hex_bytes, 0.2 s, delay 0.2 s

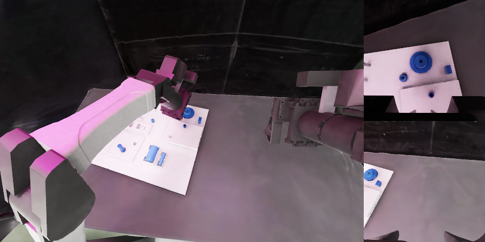R 249 351 202, 2 69 73, 100 0 -3, 74. L -32 461 338, 24 85 47, 89 0 -46, 23. Camera 566, -3 82 57, 100 3 0

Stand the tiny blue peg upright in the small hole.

8008008008008008000007A28058AF7F579F7F4B07
